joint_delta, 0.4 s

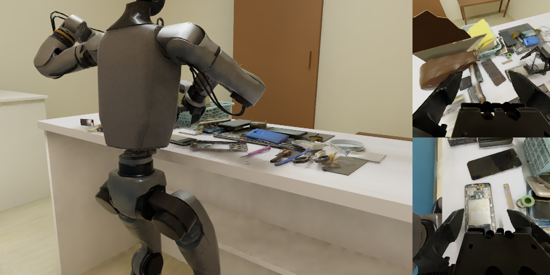R joints -45 -38 44 -41 62 73 3, 172 25 56, 6 61 -79, 99 -15 -4, 82. L joints 40 66 99 -36 -61 84 -61, 163 277 227, 74 -32 -59, -38 -93 2, 82. Camera -566 -657 234, 76 61 -22, 62 -78 0

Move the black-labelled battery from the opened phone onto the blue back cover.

R445500593503534508442500
